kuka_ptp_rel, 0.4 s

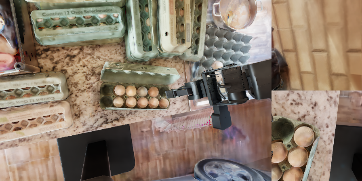R joints 95 -87 -86 -110 40 -75 39, 233 -365 101, -11 22 -97, -8 97 23, 46. L joints -3 11 29 -147 -4 70 -52, 488 322 287, 92 -30 -25, -31 -95 -1, 95. Camera 307 -89 694, -7 -22 -97, -14 -96 23

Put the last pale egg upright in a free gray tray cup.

R: PTP_REL {A1 -13.77, A2 -15.25, A3 13.63, A4 -8.14, A5 14.12, A6 2.18, A7 -12.81}
